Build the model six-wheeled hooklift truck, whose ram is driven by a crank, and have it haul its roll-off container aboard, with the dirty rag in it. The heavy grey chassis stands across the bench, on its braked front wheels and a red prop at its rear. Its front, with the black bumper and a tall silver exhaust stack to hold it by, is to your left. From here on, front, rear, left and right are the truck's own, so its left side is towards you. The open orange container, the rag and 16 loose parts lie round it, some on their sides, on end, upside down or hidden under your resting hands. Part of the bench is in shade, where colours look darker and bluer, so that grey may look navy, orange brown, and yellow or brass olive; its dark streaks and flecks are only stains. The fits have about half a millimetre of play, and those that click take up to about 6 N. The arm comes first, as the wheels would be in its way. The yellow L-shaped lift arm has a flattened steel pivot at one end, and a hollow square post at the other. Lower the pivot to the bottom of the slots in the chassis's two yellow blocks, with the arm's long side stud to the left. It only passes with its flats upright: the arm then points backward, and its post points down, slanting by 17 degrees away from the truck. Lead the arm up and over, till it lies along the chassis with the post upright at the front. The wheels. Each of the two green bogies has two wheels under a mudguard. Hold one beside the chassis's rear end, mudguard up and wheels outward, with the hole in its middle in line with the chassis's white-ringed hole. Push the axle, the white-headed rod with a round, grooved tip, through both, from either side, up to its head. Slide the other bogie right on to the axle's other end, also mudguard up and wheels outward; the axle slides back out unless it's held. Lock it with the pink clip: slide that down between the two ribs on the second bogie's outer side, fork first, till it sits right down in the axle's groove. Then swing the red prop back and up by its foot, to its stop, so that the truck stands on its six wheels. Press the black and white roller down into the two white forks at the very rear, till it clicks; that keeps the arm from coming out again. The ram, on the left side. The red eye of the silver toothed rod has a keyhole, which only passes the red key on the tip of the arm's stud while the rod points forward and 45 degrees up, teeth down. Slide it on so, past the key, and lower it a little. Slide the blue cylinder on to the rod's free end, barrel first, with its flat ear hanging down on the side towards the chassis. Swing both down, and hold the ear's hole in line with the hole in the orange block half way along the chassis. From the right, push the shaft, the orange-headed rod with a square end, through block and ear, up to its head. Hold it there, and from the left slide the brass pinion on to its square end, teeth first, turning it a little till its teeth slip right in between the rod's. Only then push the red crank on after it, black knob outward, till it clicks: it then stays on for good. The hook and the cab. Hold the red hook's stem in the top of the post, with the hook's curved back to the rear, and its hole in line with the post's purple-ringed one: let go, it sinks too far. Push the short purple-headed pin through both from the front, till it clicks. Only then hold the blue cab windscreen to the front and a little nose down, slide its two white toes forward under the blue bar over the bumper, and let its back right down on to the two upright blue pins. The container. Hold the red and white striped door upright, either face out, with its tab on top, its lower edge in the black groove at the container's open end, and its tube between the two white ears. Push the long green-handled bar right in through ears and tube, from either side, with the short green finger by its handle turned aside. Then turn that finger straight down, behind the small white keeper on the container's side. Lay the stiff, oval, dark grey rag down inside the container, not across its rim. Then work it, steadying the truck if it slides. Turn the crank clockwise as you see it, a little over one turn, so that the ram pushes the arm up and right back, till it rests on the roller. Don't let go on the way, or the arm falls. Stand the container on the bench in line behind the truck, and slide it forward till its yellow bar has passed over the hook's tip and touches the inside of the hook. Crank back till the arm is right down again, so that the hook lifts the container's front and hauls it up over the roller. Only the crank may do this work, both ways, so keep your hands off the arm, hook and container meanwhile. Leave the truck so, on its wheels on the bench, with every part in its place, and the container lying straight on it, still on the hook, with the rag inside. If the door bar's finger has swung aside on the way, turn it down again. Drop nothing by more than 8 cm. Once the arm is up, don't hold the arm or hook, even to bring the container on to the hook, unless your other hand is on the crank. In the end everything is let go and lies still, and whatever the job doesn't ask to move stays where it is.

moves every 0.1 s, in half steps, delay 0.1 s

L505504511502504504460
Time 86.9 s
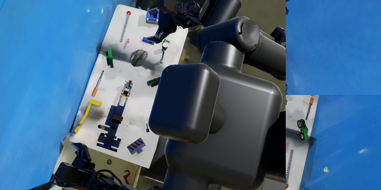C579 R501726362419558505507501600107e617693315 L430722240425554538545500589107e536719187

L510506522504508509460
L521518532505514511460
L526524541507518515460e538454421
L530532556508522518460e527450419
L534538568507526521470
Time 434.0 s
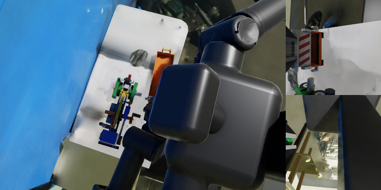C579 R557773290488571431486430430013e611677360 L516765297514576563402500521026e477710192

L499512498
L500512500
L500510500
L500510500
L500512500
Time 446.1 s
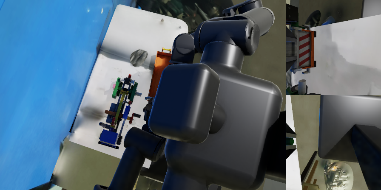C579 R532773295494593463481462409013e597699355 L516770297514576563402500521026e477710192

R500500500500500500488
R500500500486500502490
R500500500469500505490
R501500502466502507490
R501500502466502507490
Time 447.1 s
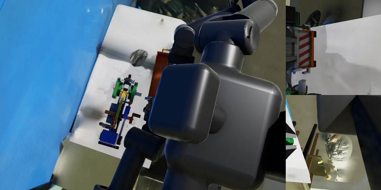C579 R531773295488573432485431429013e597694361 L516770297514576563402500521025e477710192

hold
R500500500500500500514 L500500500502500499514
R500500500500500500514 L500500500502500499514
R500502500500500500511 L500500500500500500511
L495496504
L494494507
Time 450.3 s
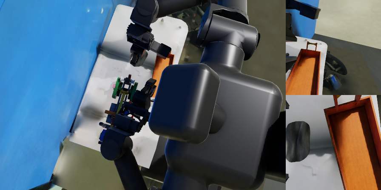C579 R496775351500600499455498411099e566693377 L511746312542536583517587454027e508721189

R490512502 L470478472519460451500
R496502500 L472478467521462451500
L469482457519464450500
L472480449517468446500
L470482445516472444500
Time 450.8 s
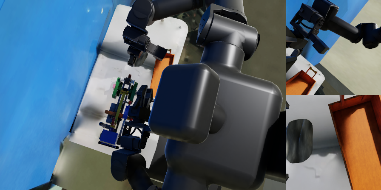C579 R495777351501600500454500411099e564695376 L504738303520501598568572485027e523717178

L471482443515474442500
L472484438508476441500
L472484434503478439500
L474484433496480438500
L477486436491484438500
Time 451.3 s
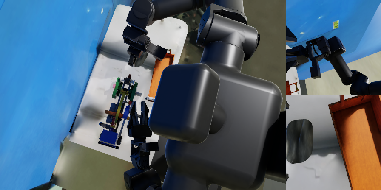C579 R495777351501600500454500411099e564695376 L495733287493489599597522510027e532708166

L479488439484486441500
L478492442478486442500
L476492447470486445500e497418431
L477496455465486448500e484422441
L479496468467486456500
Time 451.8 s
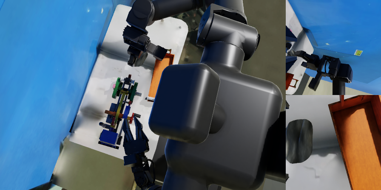C579 R495777351501600500454500411099e564695376 L487733272478520595592471527027e533692150

L484498479466488465500
L485498487470490474500
L488494492478494481500
L489494494485496487500
L489494496490498493500
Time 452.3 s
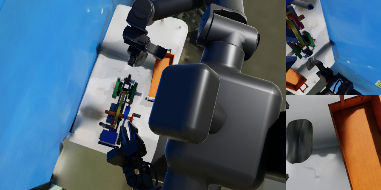C579 R495777351501600500454500411099e564695376 L485735268479549584578456545027e527685144

L493494499
L494494501
L498496501
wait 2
R503512501
R503524501
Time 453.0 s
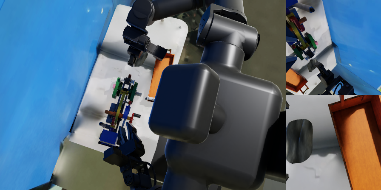C579 R495778351501600500454500411099e563696375 L484734268479550584578456546027e526686145

R504530500500498500500
R504524498
R502524499
R500526500
R500520500
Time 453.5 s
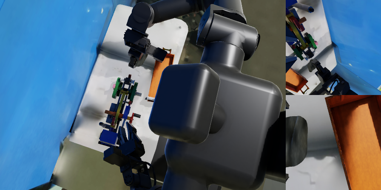C579 R495784351501600500455500411099e563698374 L484734268479550584578457545027e526686145

R500516500
R500514500
R500512500
R500508500
R500504500501500502460
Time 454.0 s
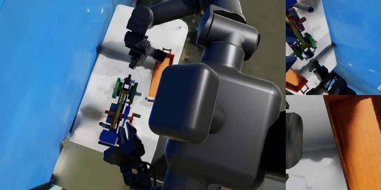C579 R495788351501600500455500411099e562699373 L484734268479550584578457545027e526686145

R500502500501500502460
R500502500500500500460
R500502500500500500460
R502502499500500500460
R502492499
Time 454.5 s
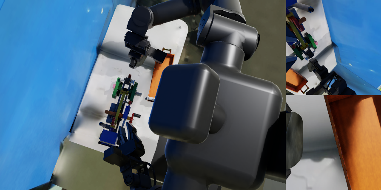C579 R495787351500600500455500411089e563698373 L484734268479550584578457545027e526686145

R500482500
R501458502
R501438502
R499460503
R498490501
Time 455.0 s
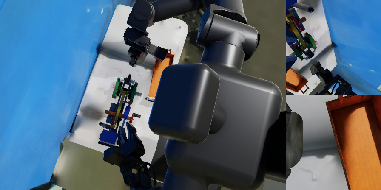C579 R495778351500600500455500411089e564696375 L484734268479550584578457545027e526686145

hold
hold
R506482495500498500490
R512464488500494500490
R530456471501488502490
R550458455501486502490
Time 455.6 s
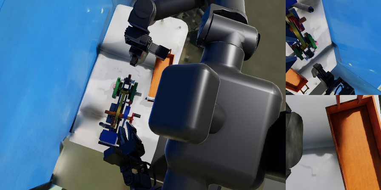C579 R498772348500600501459500409089e567693377 L484734268479550584578457545027e526686145

R570470437498484501490
R579480428499482503490
R579494428498482501490
R572504432498484501490
R557518447500486500490
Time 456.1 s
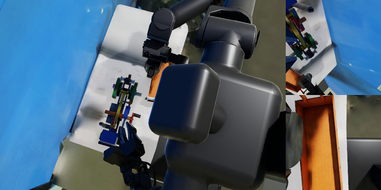C579 R515769332497600501472500404089e576689377 L484734268479550584578457545027e526686145

R546528457499488498490
R526528475497492499490
R515524484
R505514497
R504504498
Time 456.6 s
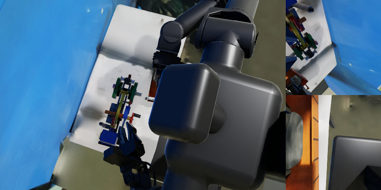C579 R521774326498600500478500402089e580690375 L484734268479550584578457545027e526686145

hold
hold
R504502500502498504490
R508502498502498508490
R509500496
R505502497
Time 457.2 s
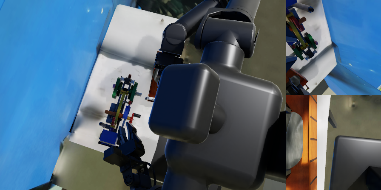C579 R523775326495600501479500402089e581690375 L484734268479550584578457545027e526686145

R500504500
hold
hold
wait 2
R504498498
R507496497
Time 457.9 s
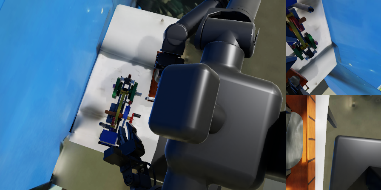C579 R523775326494600501479499402089e582689375 L484734268479550584578457545027e526686145

R505496497
R502502499
R498506501
R500508500
R500506500
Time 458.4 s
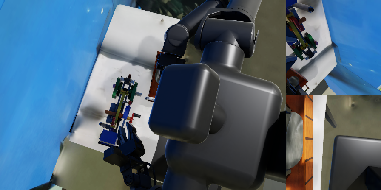C579 R523776326494600501479499402088e582689374 L484734268479550584578457545027e526686145

R500506500
R500508500
R498510501
R500500500
R500500500
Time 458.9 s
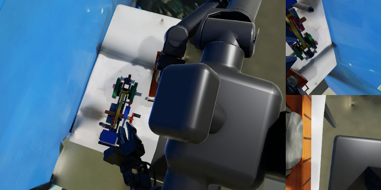C579 R524777326494600501479500402089e582690374 L484734268479550584578457545027e526686145

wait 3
R496498502
R495496503
R493496503
R495496503
R495498504
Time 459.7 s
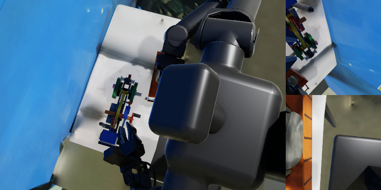C579 R523777326495600500479499402089e582690374 L484734268479550584578457545027e526686145

R496502502
R496506502
R496510502
R496508502
R500500500
R500500500
